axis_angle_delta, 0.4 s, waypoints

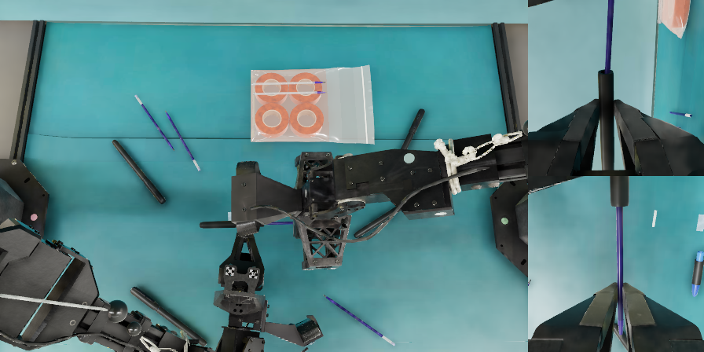R -18 -50 102, 0 17 -99, 100 5 1, 1. L -30 32 103, 99 -11 1, 2 4 -100, 9. Camera -167 7 801, 30 0 -95, 1 -100 0

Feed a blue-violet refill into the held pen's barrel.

right position: -0.1 1.4 0.3; rotation: 0.93 -0.29 -0.21 0.5; gripper: 0.0
left position: 0.0 0.0 -0.1; rotation: 0.95 0.11 0.29 0.2; gripper: 0.0
